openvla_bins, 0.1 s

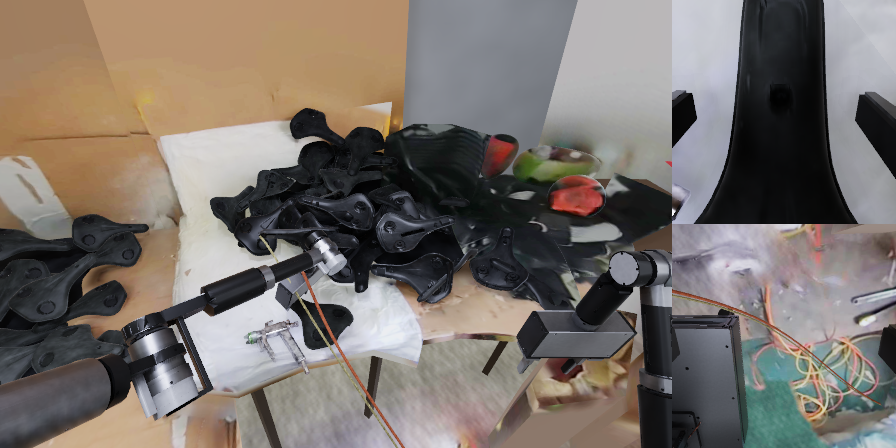R 419 290 645, 0 77 63, 100 1 0, 82. L -114 217 926, -24 62 75, 61 -50 61, 68. Base. Camera 864, 0 -78 -63

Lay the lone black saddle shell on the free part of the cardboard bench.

128 128 128 128 128 128 255 128 129 129 128 128 128 212 128 128 128
